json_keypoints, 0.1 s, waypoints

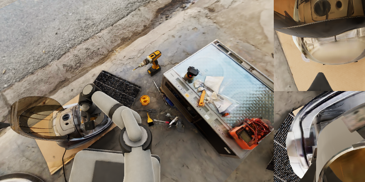R 388 118 239, -11 -11 -99, -23 97 -8, 6. L 283 426 423, 32 -43 -84, -93 -33 -18, 0. Camera 254 -174 935, 38 11 -92, 8 -99 -9
{"right": {"points": [401.4, 131.1, 357.5, 390.9, 105.4, 240.1, 384.9, 130.4, 238.0]}, "left": {"points": [243.9, 478.4, 523.4, 273.3, 422.9, 420.7, 291.8, 429.5, 424.3]}}

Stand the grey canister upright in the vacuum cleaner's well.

{"right": {"points": [400.7, 138.6, 335.2, 388.6, 119.4, 217.0, 384.0, 138.8, 216.0]}, "left": {"points": [244.5, 477.7, 523.8, 273.3, 422.3, 420.8, 291.8, 428.9, 424.4]}}
